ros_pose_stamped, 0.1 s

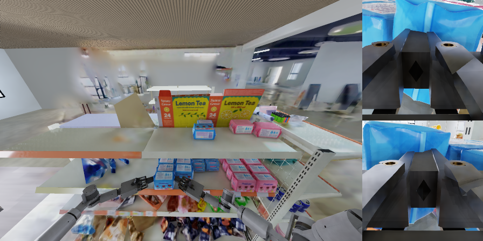R 579 58 72, 50 87 3, 87 -50 7, 0. L 573 219 75, 47 -88 -9, -87 -48 15, 0. Base. Camera 96 -1 779, 90 2 -44, 1 -100 -1
right_pose: {position: {x: 0.5792, y: 0.0576, z: 0.0716}, orientation: {x: -0.589, y: -0.371, z: -0.633, w: 0.338}}
right_gripper: {position: 0.0000}
left_pose: {position: {x: 0.5733, y: 0.2189, z: 0.0750}, orientation: {x: 0.661, y: -0.331, z: 0.550, w: 0.388}}
left_gripper: {position: 0.0000}
base: {forward: 0.0000, left: 0.0000, turn_left: 0.000}

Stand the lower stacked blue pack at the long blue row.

right_pose: {position: {x: 0.5788, y: 0.0594, z: 0.0621}, orientation: {x: -0.587, y: -0.372, z: -0.634, w: 0.338}}
left_pose: {position: {x: 0.5742, y: 0.2192, z: 0.0652}, orientation: {x: 0.661, y: -0.330, z: 0.550, w: 0.390}}
base: {forward: -0.0001, left: 0.0000, turn_left: 0.000}
